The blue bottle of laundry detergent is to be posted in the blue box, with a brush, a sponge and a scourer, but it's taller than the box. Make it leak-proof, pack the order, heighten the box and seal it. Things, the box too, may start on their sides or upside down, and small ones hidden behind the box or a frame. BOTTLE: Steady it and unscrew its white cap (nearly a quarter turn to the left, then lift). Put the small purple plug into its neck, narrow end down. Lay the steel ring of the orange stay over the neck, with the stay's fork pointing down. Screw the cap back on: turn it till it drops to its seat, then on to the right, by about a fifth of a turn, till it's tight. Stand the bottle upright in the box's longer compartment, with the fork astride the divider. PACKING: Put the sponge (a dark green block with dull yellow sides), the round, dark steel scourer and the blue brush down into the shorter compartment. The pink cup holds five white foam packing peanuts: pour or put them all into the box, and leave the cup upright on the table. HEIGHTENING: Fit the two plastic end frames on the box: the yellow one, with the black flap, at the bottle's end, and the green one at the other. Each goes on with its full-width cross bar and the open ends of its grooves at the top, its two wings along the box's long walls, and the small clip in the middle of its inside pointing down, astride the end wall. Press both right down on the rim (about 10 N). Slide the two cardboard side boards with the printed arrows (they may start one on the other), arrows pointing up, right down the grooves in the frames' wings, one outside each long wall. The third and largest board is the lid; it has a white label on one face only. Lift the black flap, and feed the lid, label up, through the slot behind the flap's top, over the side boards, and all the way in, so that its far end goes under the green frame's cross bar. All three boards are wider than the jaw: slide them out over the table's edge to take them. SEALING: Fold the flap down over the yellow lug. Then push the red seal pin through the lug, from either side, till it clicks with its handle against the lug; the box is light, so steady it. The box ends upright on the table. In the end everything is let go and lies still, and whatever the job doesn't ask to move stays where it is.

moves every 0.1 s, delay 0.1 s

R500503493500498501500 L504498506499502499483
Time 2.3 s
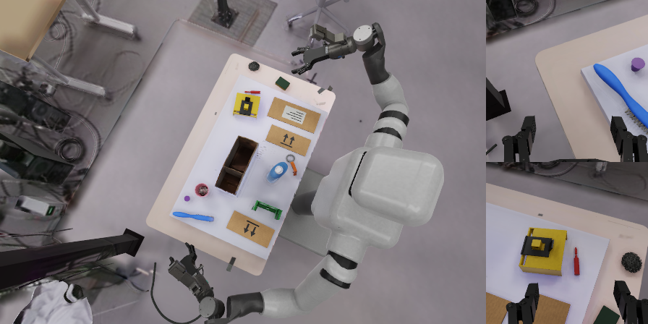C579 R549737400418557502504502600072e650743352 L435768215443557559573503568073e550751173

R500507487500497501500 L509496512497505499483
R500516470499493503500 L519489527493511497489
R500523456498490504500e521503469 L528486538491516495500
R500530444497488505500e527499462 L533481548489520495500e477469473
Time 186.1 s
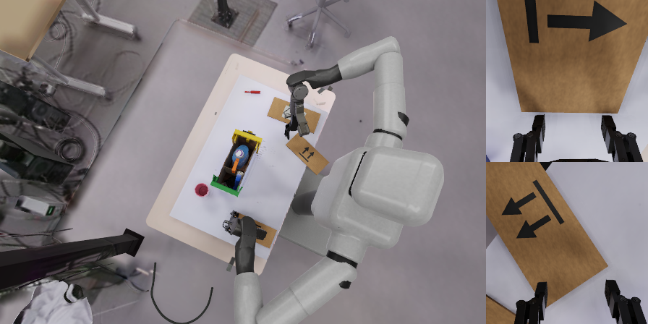C579 R561798340507581442401500487056e623703387 L485808241475596509466500406055e508697170

R505501499480524490500 L521502482500489499500
R505502500480523489500 L521501482500489499500
R507502499480523489500 L522501483499488499500
R508502497481523489500 L522501484499488499500
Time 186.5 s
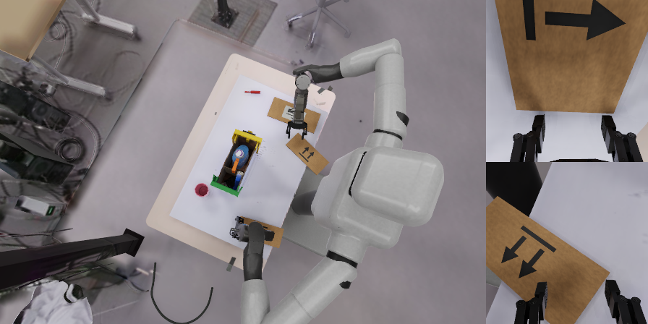C579 R562797338494559419403515519056e625705386 L492808234474596505482500402055e512698165

R512501496481523488500 L523502485500489499500e511506488
R513500496480523489500 L524502485500489499500e512506488
R516500494480522489500 L524501487500489499500
R519500493480522488500 L524500489500489499500
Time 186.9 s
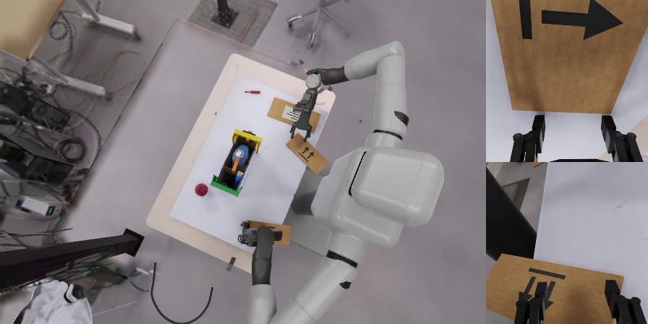C579 R566796335472535411417539541056e628707385 L500808228473596500498500400055e515699161

R521499491480522488500 L519501491500491499500
R523499491479522488500 L516502493500494499500
R524499490479522488500 L510501496500497499500
R524500490480522488500 L506501498
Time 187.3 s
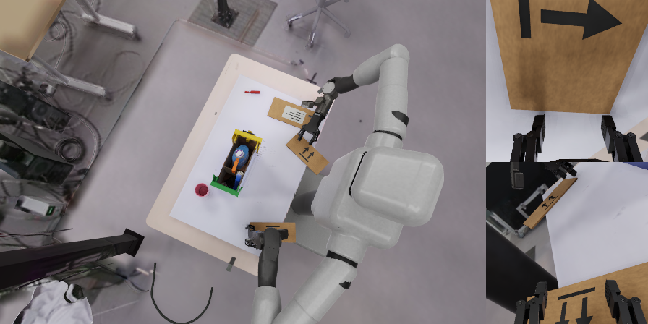C579 R573794332447514417441564549056e633709383 L505808226474596498508500400055e517700160

R525499488481522487500 L502500499
R525500487481522485500 L502500499
R527500488482522484500 L502500499
R528501488483522483500 L502500500
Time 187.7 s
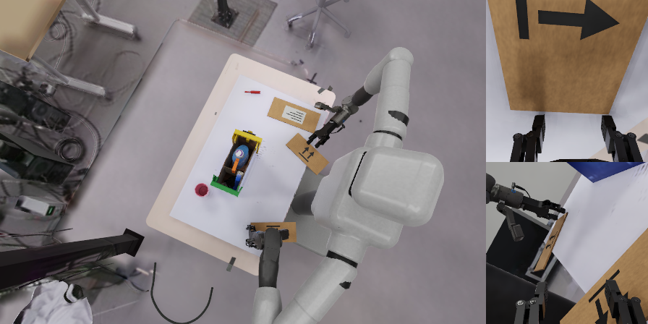C579 R582793328424507436472586543056e637710381 L505808225474597498508500400055e517700160

R528501489484522481500e517497494 L502500500
R528502488484521481500e517495494
R526502491485521481500
R526502490486520482500
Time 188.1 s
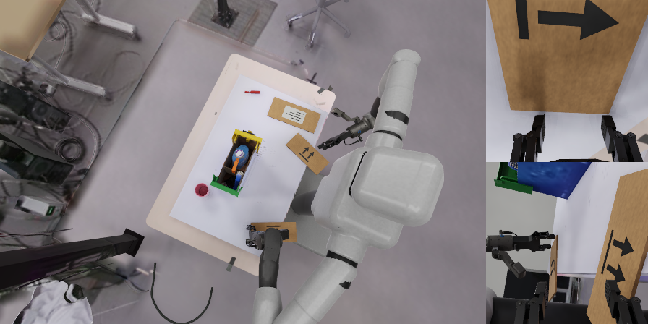C579 R593794325410518460508596526056e643710379 L506808225474597498508500400055e517700160

R522501491488516485500
R517500492490513488500
R511500495494508493500
R508500496496505495500
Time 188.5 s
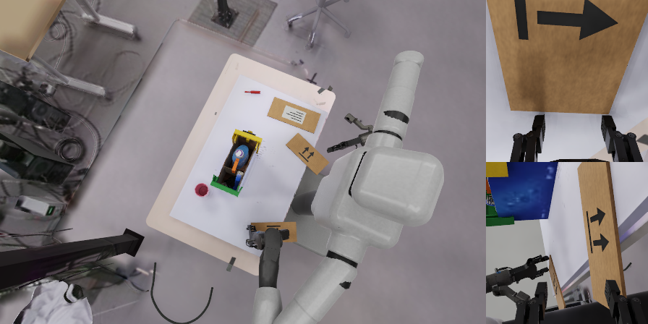C579 R600794322408529475528596509056e645709378 L506808225474597498508500400055e517700160

R503501499499503498500e506497497
Re506497498
hold
hold
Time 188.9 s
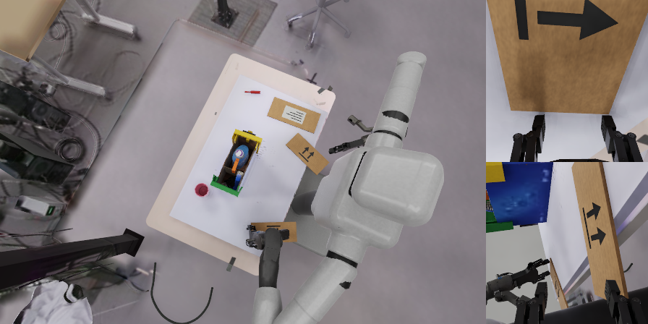C579 R600794322408530477529595507056e647709378 L506808225474597498508500400055e517700160

hold
hold
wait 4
R500507499499500501474
R500515499499500502474
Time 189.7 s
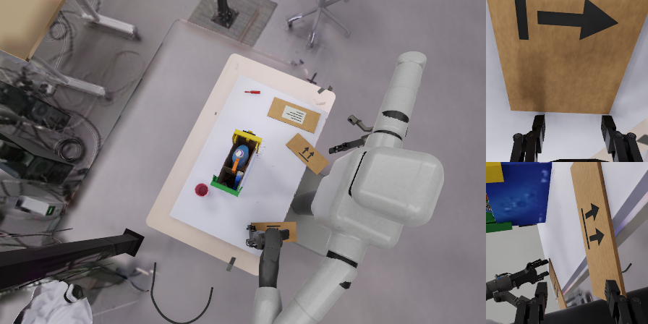C579 R601796322408530477529595507047e647711377 L506808225474597498508500400055e517700160

R499525498499500505484
R499532498499500507500
R497529498499500506500e514529478
R496523499499501505500
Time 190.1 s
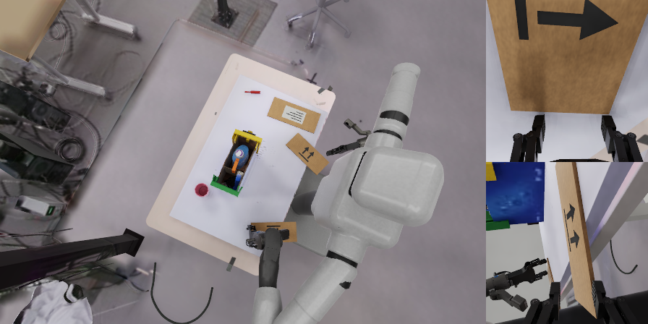C579 R600806321406522475522597505031e649721372 L506808225474597498508500400055e517700160

R490513499499501504500
R484505497499501504500
R481501496499500505500e507507490
R479500495499500505500e509507489
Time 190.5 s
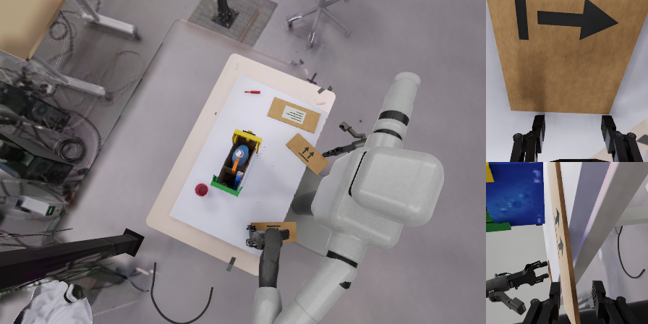C579 R595810319405516475516599503031e652726367 L506808225474597498508500400055e517700160

R486500499500502503500
R491500498
R496500498
R497499499
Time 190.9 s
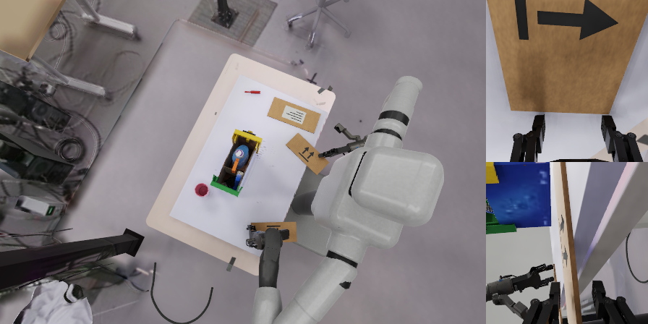C579 R591810319404514476514599503031e653728364 L506808225474597498508500400055e517700160

R497499500
R497499500
R498499499e504499498
R498499499e504499498
hold
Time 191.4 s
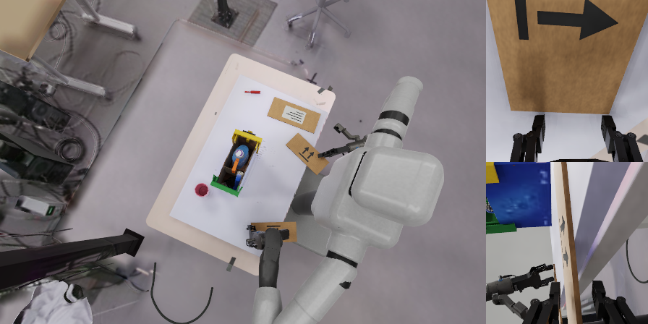C579 R591810319404514476514599503031e654728364 L506808225474597498508500400055e517700160

hold
hold
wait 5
R500499500500500500469
R500499500500500500469
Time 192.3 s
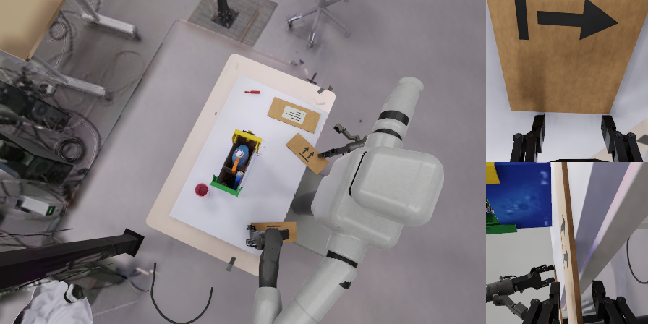C579 R590810319404514477513599503019e654727364 L506808225474597498508500400055e517700160

R500497501500500500482
R501497502501500499494
R501495502501500499494e509491499
R501493501500500499495e510489499
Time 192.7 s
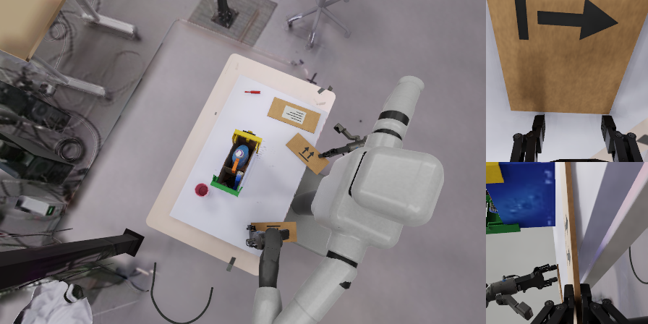C579 R590807318404513476513599503006e655726364 L506808225474597498508500400055e517700160

R502492502
R502493502
R501497502
hold
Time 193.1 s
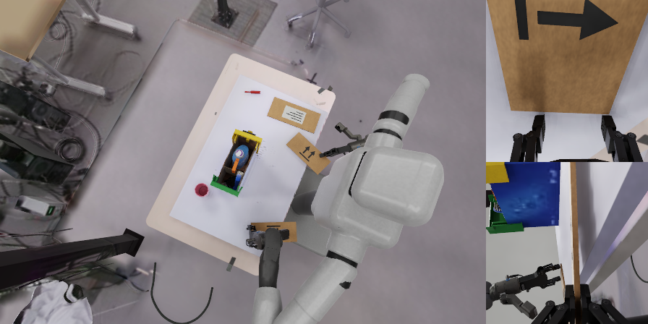C579 R590805318404514476513599503005e657723365 L506808225474597498508500400055e517700160

hold
hold
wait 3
R497493502 L499493500500500497500
R494487504 L497486500500500493500
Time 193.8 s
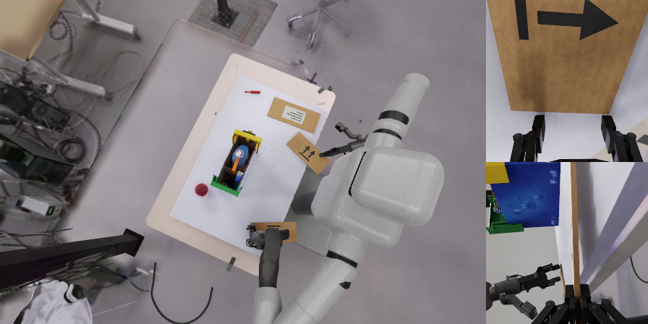C579 R590804319404514477514599503005e656721366 L507808225477597498508499400055e518699159

R487475504501498501496 L492477502503499491500
R481467504501497502496 L489472503504497490500
R480472500502494504496e496480511 L490473506509493490500
R481482496504492505496e498489506 L493477510513491491500
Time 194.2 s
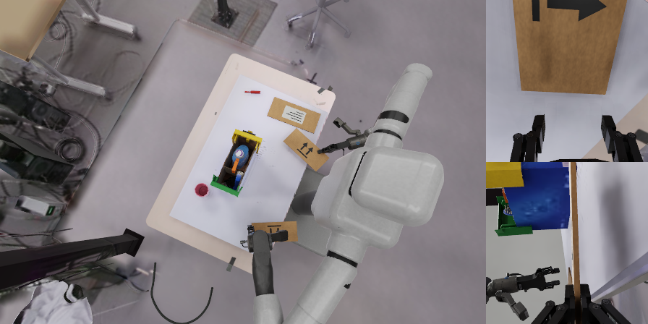C579 R584794321405513472512599506005e654715371 L506798227494600504512505401055e524696154

R475485493508486508496 L496476512516487488500
R467484488511480512496 L498473516520484485500
R459482488513476515496 L495470516521482484500
R457481487514475515496 L497471514520482484500
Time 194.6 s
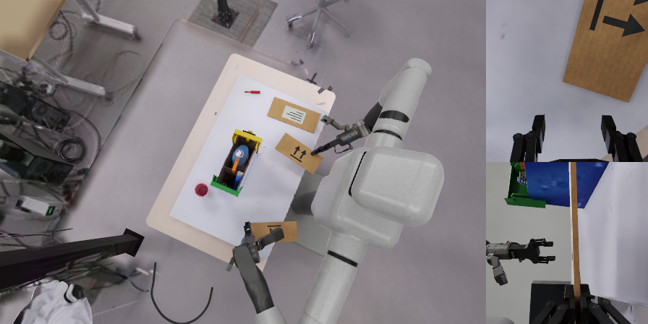C579 R573789315415506448494598520005e650713374 L508788234513594532535525410055e533694148

R456480490515475515496 L496471515521483484500
R457479489514475515496 L498471515521483484500
R460477492516475514496 L497472514520483484500
R462475493517475514496 L500473514520483483500
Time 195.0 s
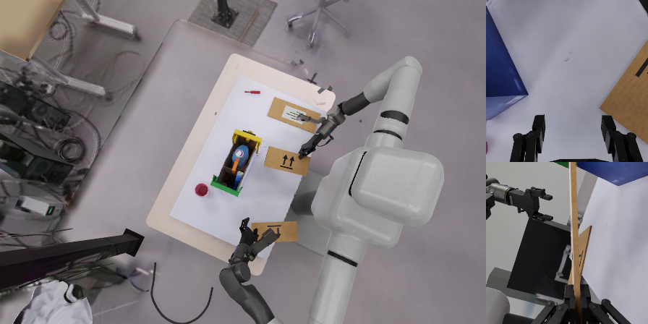C579 R557782310438506421467588533005e644715377 L508775242523574563563538432055e541694145

R466472496518475512496 L501474513521483482500
R468470497519475511496 L502474513521483482500
R472467499520476511496e477512504 L501475513520484482500
R473465500520476511496e472514504 L502475513520484482500e503493499
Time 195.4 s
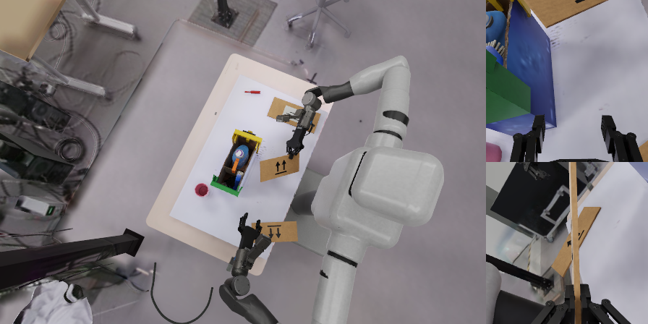C579 R546772309469524408442572539005e635718379 L509762249521544588586535462055e545693143

R471461501522478511496 L503475514520484482500e501492500
R468457501523480512496 L505475513520484482500
R463448499524482514496 L505476514519485482500
R459444498526485515496 L505477513518486482500
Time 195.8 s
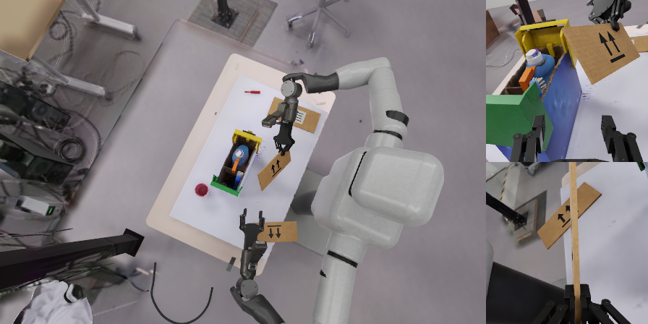C579 R535757310490552415422549539005e618720381 L509750255505511599598518493055e545692143

R457440497525489516496 L506481511515489486500
R457441496524492517496 L506485509512491489500
R461451496521494515496 L503490506508494493500
R466460497518495513496e459454500 L503495504505497495500
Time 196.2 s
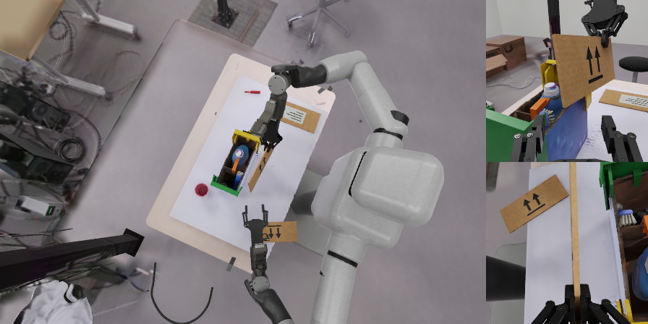C579 R518735309485575436410517541005e597711383 L510743259492493599600503508055e543692144

R475475499514497509496e474459500 L501498502502499497500
R481484501511498507496
R489500501506499504496
R494509500503500502496
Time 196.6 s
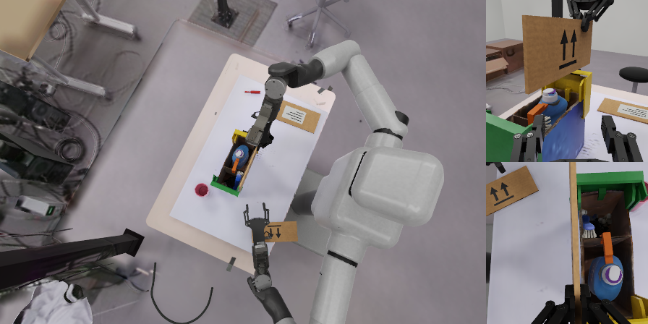C579 R510728308478582447408501539005e588700383 L511742260491492599600500509055e542692144

R498515500e503493502
R501514499e504490503
R501508502
R500502501
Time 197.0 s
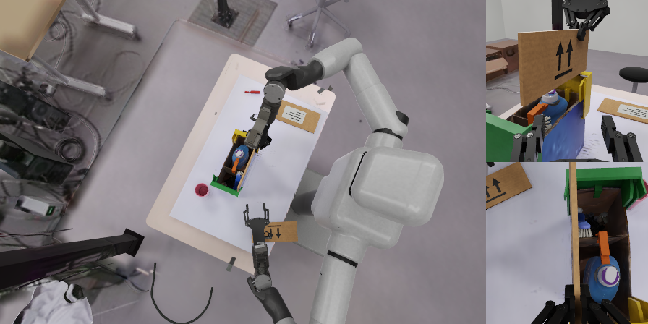C579 R509733308478583448408500540005e588698383 L511742260491492599600500509055e542692144

R500499500
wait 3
R500502500
R501504500
R501505501
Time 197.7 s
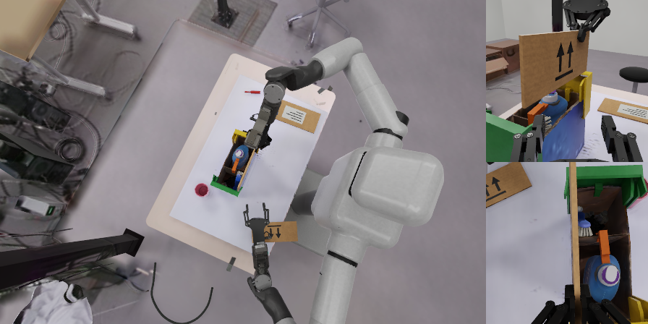C579 R509733308478583448408500539005e588697383 L511742260491492599600500509055e542692144

R501504501e504490502
R501504501e504488502
R500504502
R500505500
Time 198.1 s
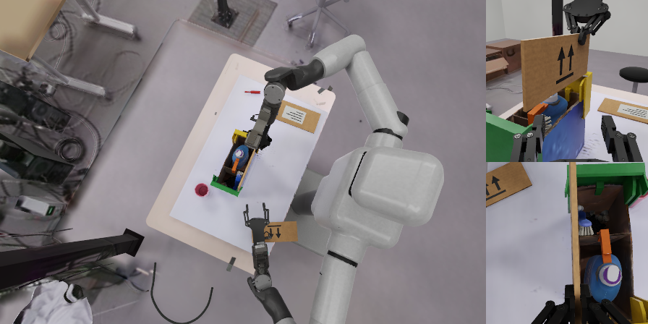C579 R510735309478583448408500539005e589696384 L511742260491492599600500509055e542692144

R500505500
R501504500
R501504500e502493501
R500505500501501500496e502492501
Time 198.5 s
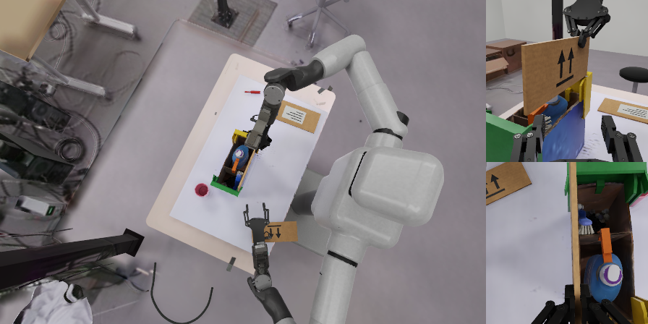C579 R510736308478582448408500539005e590695384 L511742260491492599600500509055e542692144

R500505501
R501504500
R501503500
R501504500
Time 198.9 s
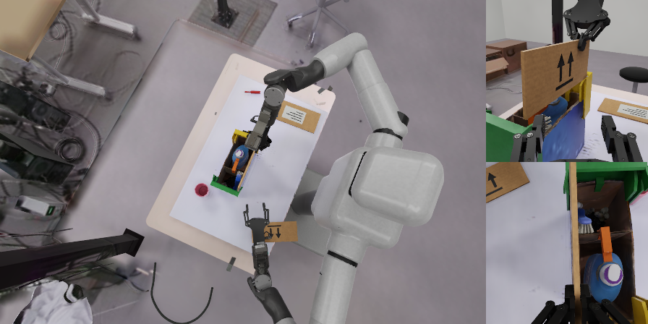C579 R510738308477583449408500540005e590694384 L511742260491492599600500509055e542692144

R501504500
R501505500499501500496
R501506500
R501505500e503496501
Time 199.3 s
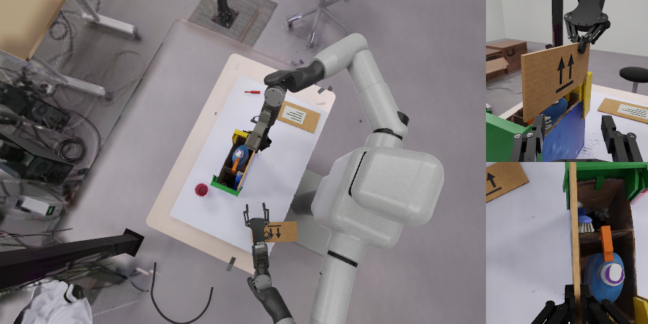C579 R510739309477583449409500541005e591695384 L511742260491492599600500509055e542692144

R501504500e502494501
R501504501
R501503500
R500503500
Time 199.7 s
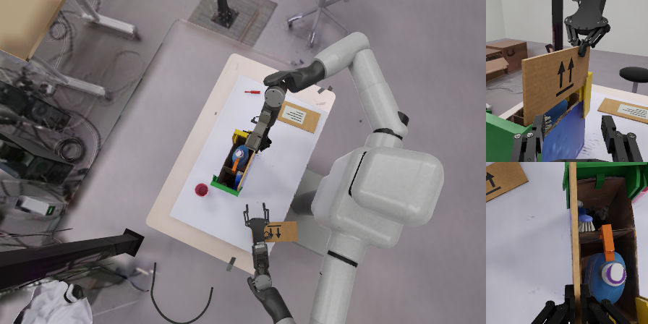C579 R510740309477583449409500541005e591694385 L511742260491492599600500509055e542692144

R500504501
R501504502500499500496
R502504504
R502503504
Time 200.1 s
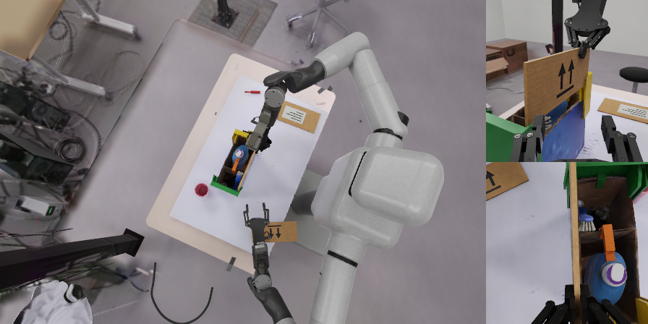C579 R510741309477583448408499540005e592694385 L511742260491492599600500509055e542692144

R501502502501500499496
R500502501e497493499
R500502499502499499496
R499502499503500498496
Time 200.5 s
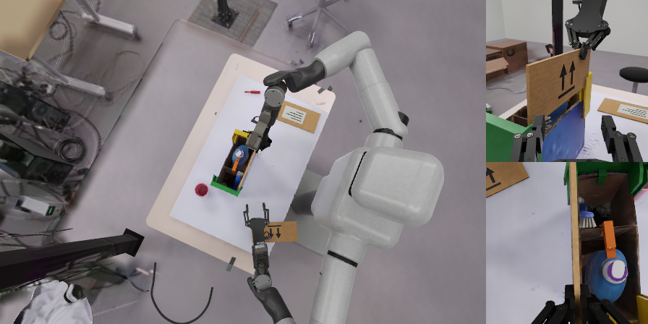C579 R510742310478584450408500540005e591693385 L511742260491492599600500509055e542692144

R499502498503501498496
R499501499503501499496
R499502498
R499502498502500499496
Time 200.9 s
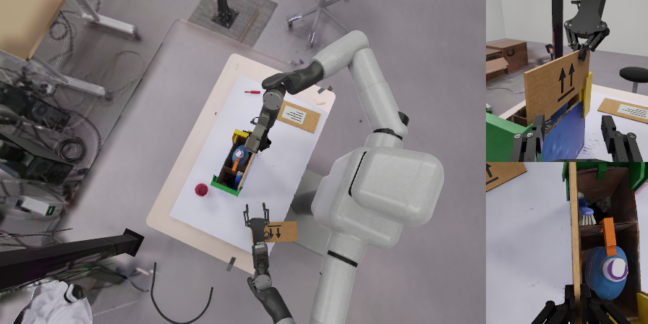C579 R510743309479586453409500541005e589691384 L511742260491492599600500509055e542692144

R499504499
R499504499
R499505500501499500496e499494499
R499506500e499493499
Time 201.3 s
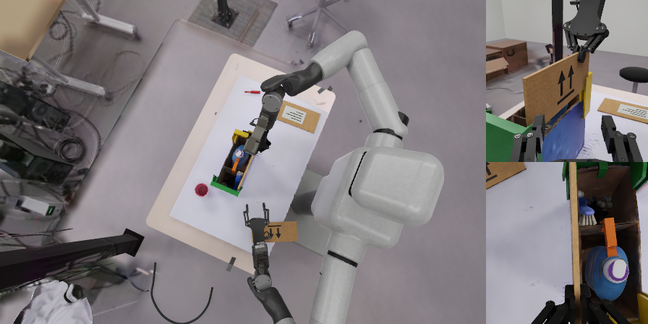C579 R510744308480586454408500540005e588691384 L511742260491492599600500509055e542692144

R499503501
hold
hold
hold
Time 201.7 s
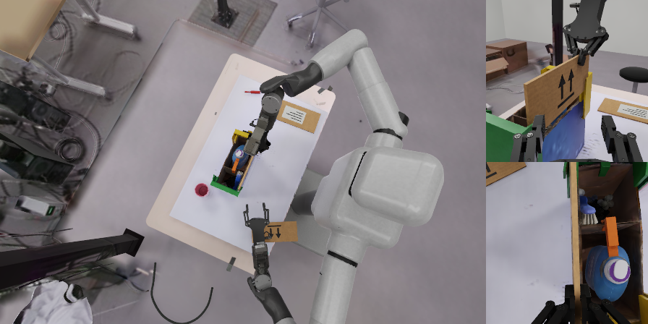C579 R510745309480587454408500540005e588690383 L511742260491492599600500509055e542692144

hold
R500506500
R500512500
R500515500
R500514500
R500514500
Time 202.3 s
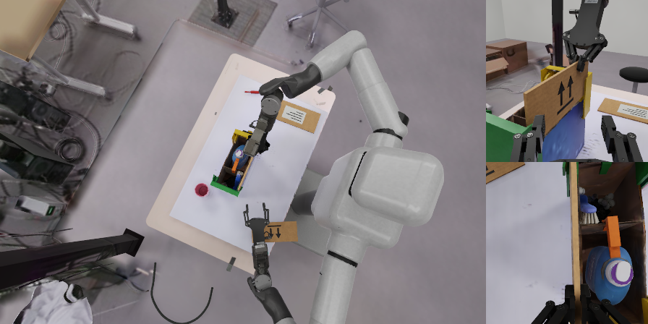C579 R510749308480587454408500540005e588691383 L511742260491492599600500509055e542692144

R500513500
R501511501
R501510501
R500510501
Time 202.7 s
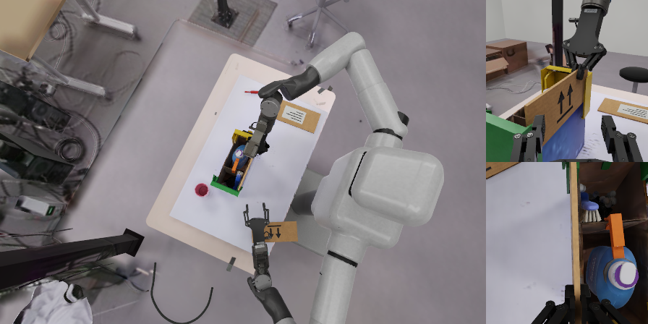C579 R510753308480587454408500540005e588693383 L511742260491492599600500509055e542692144

R500509500
R500508500
R500507500
R500507501
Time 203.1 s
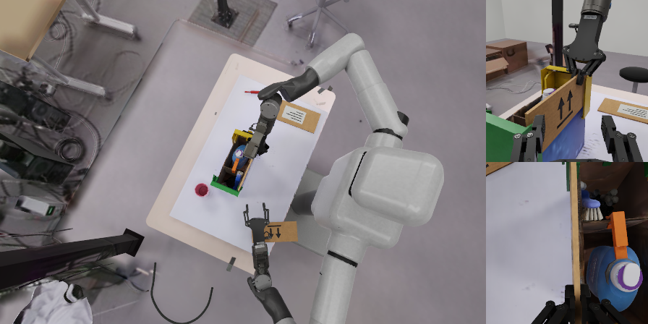C579 R509756308480587454408500540005e588694383 L511742260491492599600500509055e542692144

R500506501
R500505501
R500505500
R500506500
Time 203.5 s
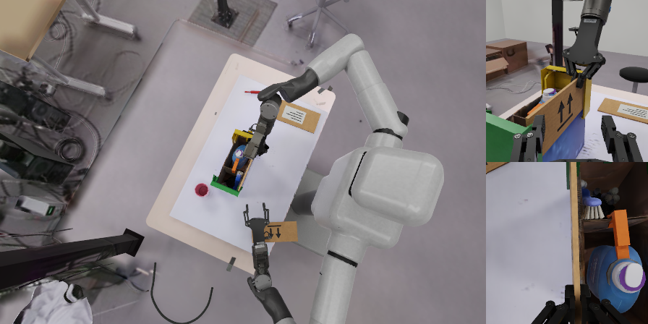C579 R509758308480587454408500540005e588695383 L511742260491492599600500509055e542692144

R500506501
R500506501
R500506501
R500506501
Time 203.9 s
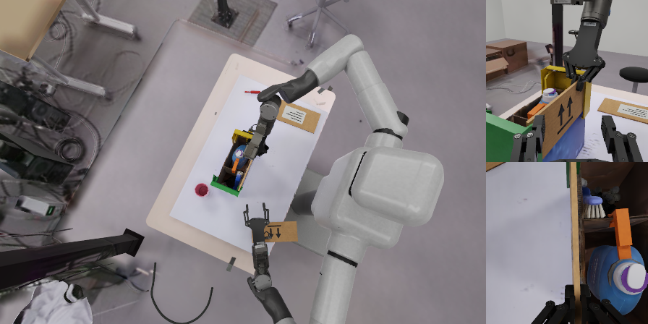C579 R510759308480587454408500540005e588696383 L511742260491492599600500509055e542692144

R500506500
R500506500
R500506500
R500504501
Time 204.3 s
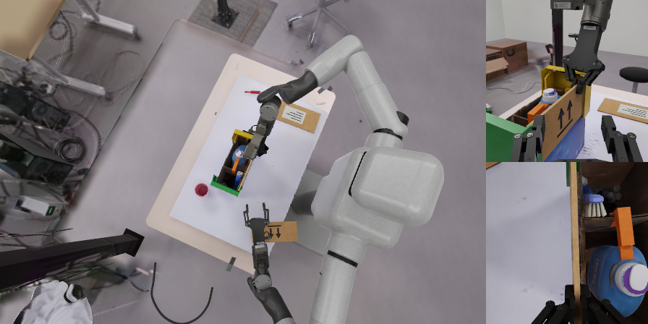C579 R509761308480587454408500540005e588696383 L511742260491492599600500509055e542692144

R500502501
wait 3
R500503501
R500504501
R500505500
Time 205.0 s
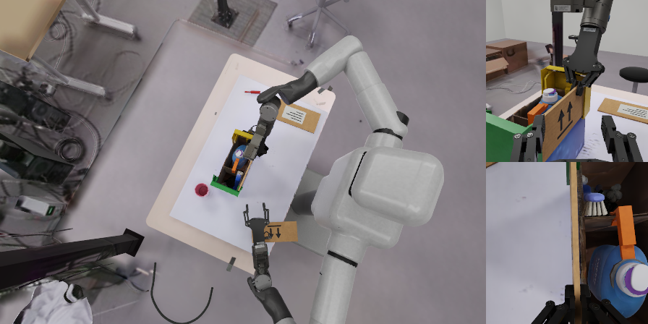C579 R510762308480587454408500540005e588697383 L511742260491492599600500509055e542692144

R500504500
R500504500
R500504500
R500505500
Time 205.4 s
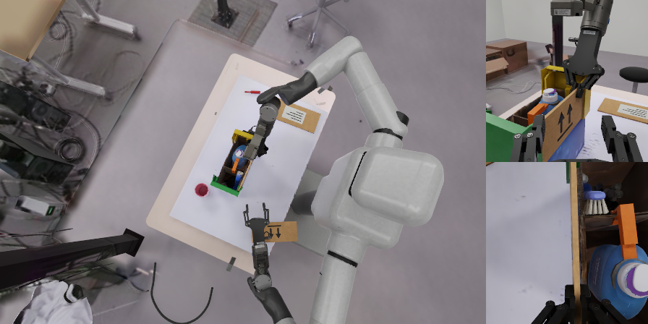C579 R509763308480587454408500540005e588697383 L511742260491492599600500509055e542692144

R500500500
hold
R501499500
hold
R500500500500500500514
R500500500500500500512
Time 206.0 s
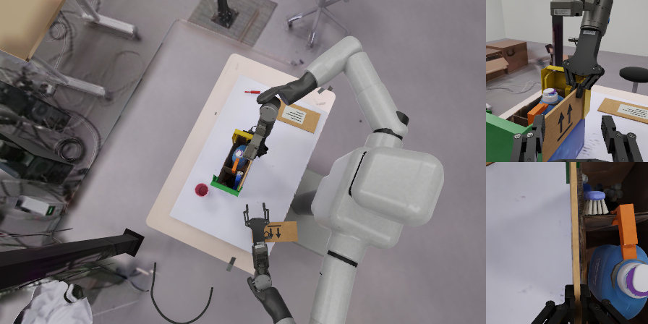C579 R509763308480587454408500540006e588697383 L511742260491492599600500509055e542692144

R501500500500500500509
hold
hold
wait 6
R501493503 L503504498501499497485
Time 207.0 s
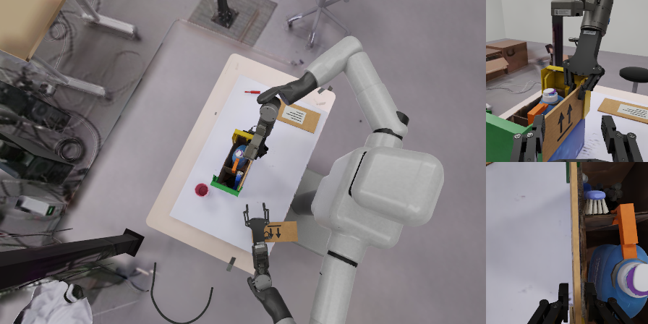C579 R510763308480587454408500540016e589697384 L511742260491492599600500509055e542692144

R503486507 L505509495502498493485
R505474514500501501500 L512521490504497483490
R506465520500503502500 L518529486505496476500
R505464527500510504500 L524537483505496471500
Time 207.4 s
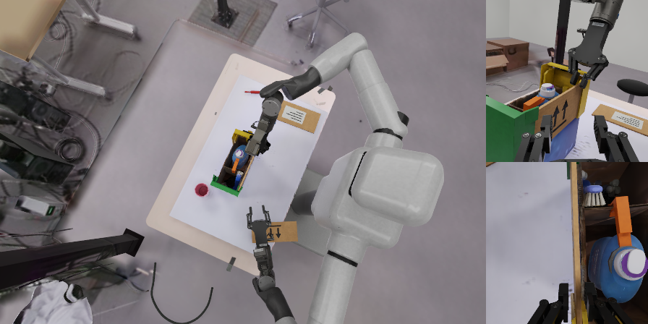C579 R512754314479587455409500542016e594694385 L514748256483488598597478514040e538694146

R504468531499516506500 L525539482506496469500
R505479530499518506500 L527542482506496468500
R506487527498517506500 L528541482505496468500
R508501525496515505500 L530541482506497468500e497529506
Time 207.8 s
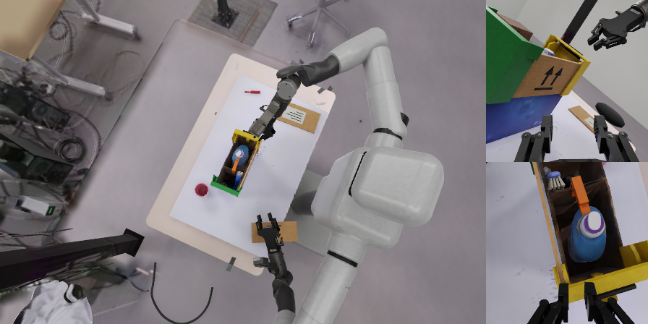C579 R514745326461583461422494563016e610693387 L522763248470489595576437517040e530702151

R508511527495515504500 L529540482506496468500e507531502
R511527532492519503500 L527540478506495467500
R513537538490523504500 L529537477504496470500
R519546543492526500500 L528534470499498472500
